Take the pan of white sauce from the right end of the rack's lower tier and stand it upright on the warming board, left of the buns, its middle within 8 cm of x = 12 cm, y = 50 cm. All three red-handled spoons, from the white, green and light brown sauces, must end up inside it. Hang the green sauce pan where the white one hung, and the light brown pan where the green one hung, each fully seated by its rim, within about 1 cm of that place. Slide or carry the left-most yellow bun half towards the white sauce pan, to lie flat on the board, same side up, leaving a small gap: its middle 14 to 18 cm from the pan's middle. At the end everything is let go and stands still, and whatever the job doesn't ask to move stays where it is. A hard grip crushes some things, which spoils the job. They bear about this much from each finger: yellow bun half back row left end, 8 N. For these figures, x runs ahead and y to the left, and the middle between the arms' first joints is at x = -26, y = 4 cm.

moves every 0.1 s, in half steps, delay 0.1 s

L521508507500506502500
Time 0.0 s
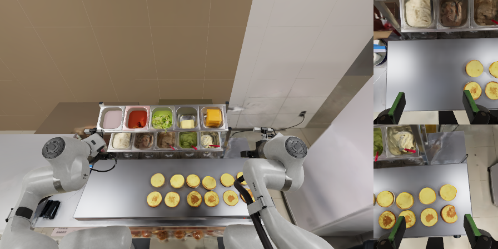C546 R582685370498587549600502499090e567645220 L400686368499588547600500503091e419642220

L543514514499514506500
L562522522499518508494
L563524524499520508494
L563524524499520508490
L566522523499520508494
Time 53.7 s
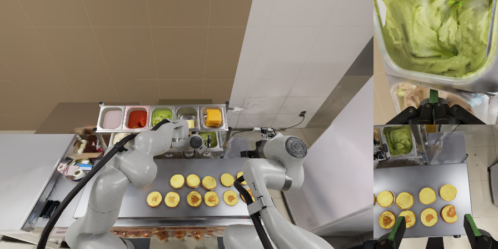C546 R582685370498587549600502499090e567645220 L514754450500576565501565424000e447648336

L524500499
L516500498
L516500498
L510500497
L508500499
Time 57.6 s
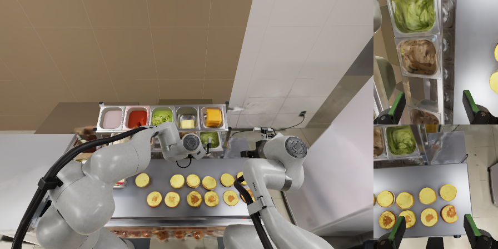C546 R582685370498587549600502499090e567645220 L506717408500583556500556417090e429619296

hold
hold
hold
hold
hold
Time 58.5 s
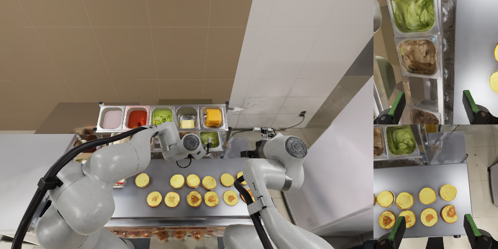C546 R582685370498587549600502499090e567645220 L506717408500583556500556417090e429619296

done
